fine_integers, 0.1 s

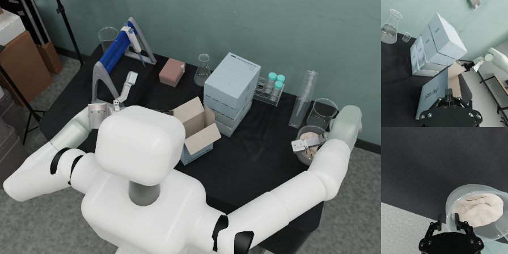R 541 -422 54, 5 3 -100, 86 51 6, 30. L 393 140 226, 63 -72 -29, -37 -61 70, 1. Camera -250 -233 1255, 50 23 -83, 42 -91 0
54144,-42241,5383,15446,27036,811,2978,39254,14025,22557,19944,-357,9870,61

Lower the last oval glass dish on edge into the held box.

54143,-42252,5185,15363,27093,805,0,39247,14014,22576,19938,-360,9870,0
